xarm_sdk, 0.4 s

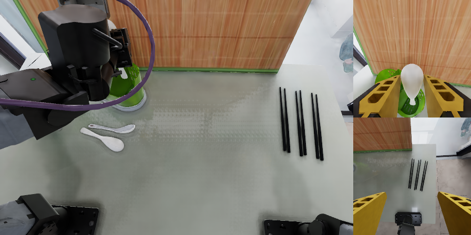R 277 -351 312, 45 2 -89, 0 -100 -3, 93. L 390 174 271, 95 16 -27, 16 -99 -1, 38. Camera 61 -4 543, 43 5 -90, 6 -100 -3
right.set_servo_cartesian([276.5, -351.0, 312.2, -178.3, -26.6, -0.9])
right.set_gripper_position(850)
left.set_servo_cartesian([390.1, 174.1, 270.9, -177.3, -74.5, 6.8])
left.set_gripper_position(349)

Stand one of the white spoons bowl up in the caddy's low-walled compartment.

right.set_servo_cartesian([276.4, -350.8, 312.3, -178.2, -26.6, -0.9])
left.set_servo_cartesian([392.7, 162.9, 224.3, -187.0, -76.8, 12.7])
left.set_gripper_position(149)
